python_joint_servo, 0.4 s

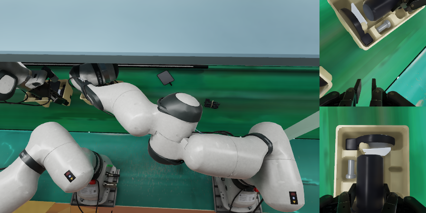R joints -90 -66 124 -68 63 116 -54, 413 356 116, 2 21 -98, 100 -8 0, 51. L joints -44 -79 86 -144 61 99 34, 310 529 145, 0 -35 -94, -64 -72 27, 23. Camera -106 -1 931, 46 4 -89, 4 -100 -3
right.servo_j([-1.564, -1.160, 2.166, -1.190, 1.104, 2.033, -0.942])
right.gripper.move(0.051)
left.servo_j([-0.761, -1.382, 1.510, -2.520, 1.058, 1.724, 0.599])
left.gripper.move(0.023)

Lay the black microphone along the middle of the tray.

right.servo_j([-1.567, -1.174, 2.176, -1.192, 1.116, 2.052, -0.951])
right.gripper.move(0.011)
